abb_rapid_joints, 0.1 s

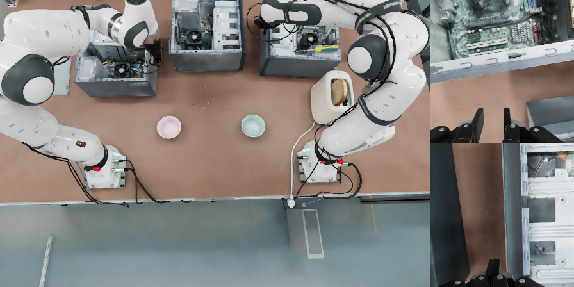R joints 13 16 13 -109 -7 128 35, 573 -270 204, 7 -3 -100, -10 -100 2, 4. L joints -16 3 -19 -131 2 133 -116, 434 243 173, 0 2 -100, 99 -16 0, 27. Camera -237 2 1144, 26 -2 -97, -3 -100 1
T_ROB_R: MoveAbsJ [12.8,16.0,12.8,-109.3,-7.0,127.6,35.2], vmax, fine, tool0;
T_ROB_R: g_MoveTo 3.6;
T_ROB_L: MoveAbsJ [-15.6,3.4,-19.0,-130.7,2.1,133.3,-115.8], vmax, fine, tool0;
T_ROB_L: g_MoveTo 26.7;

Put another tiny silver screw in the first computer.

T_ROB_R: MoveAbsJ [9.9,21.6,11.9,-101.2,-5.0,124.4,28.8], vmax, fine, tool0;
T_ROB_R: g_MoveTo 0.3;
T_ROB_L: MoveAbsJ [-17.3,4.1,-20.5,-133.4,1.3,136.9,-118.2], vmax, fine, tool0;
T_ROB_L: g_MoveTo 26.4;
